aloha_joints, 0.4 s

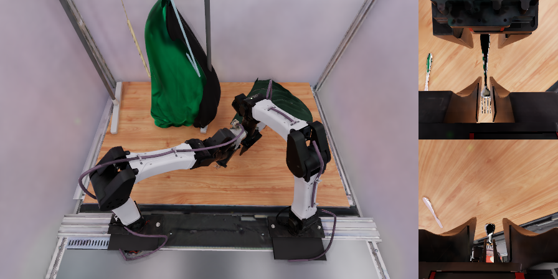R joints 28 116 94 -70 -5 72, 304 -95 84, -7 5 -100, -70 -71 2, 50. L joints -57 98 67 -18 -9 -9, 252 -46 107, 48 -47 -74, -70 -71 0, 15. Camera -111 12 859, 51 2 -86, 2 -100 -1
[-0.995, 1.707, 1.167, -0.306, -0.150, -0.157, 0.18, 0.485, 2.028, 1.642, -1.225, -0.085, 1.256, 0.59]

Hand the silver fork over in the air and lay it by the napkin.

[-0.996, 1.712, 1.164, -0.310, -0.152, -0.157, 0.00, 0.485, 2.024, 1.658, -1.241, -0.086, 1.255, 0.09]
